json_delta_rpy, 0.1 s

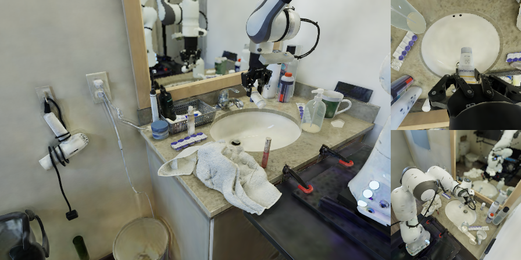R 532 -73 138, 0 2 -100, 13 99 2, 49. Camera -99 622 503, 72 -46 -51, -54 -84 -1

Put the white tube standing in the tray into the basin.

{"arm": {"position": {"x": -5.2, "y": -7.2, "z": -12.2}, "rotation": {"roll": 0.4, "pitch": 1.6, "yaw": -0.3}, "grip": 0.10}}
